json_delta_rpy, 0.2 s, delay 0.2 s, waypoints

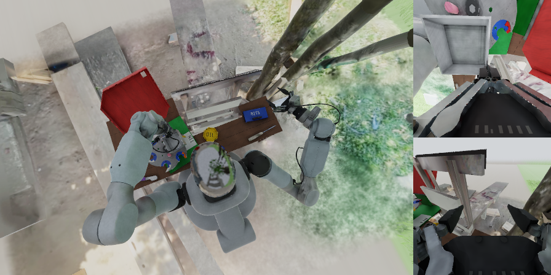R 296 -450 725, 90 38 -23, 39 -92 0, 92. L 315 109 663, 4 -25 -97, 99 16 0, 3. Camera 51 23 1626, 17 -7 -98, -37 -93 0

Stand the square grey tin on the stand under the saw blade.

{"left": {"position": {"x": -1.9, "y": -20.5, "z": -0.8}, "rotation": {"roll": -0.5, "pitch": -0.3, "yaw": -0.9}, "grip": 0.00}}
